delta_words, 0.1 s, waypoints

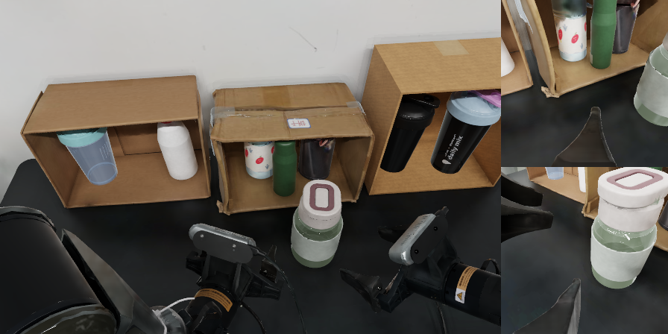R 167 528 306, -64 46 62, 70 2 71, 98. L -14 529 321, 33 40 86, 93 -1 -36, 63. Camera 635, -2 73 68, 100 3 0

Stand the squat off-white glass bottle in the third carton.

R right 9 up 14 near 21 tipnear 1 cw 5 tipright 2 open 1 L right 23 down 9 near 8 tipaway 1 ccw 4 open 1
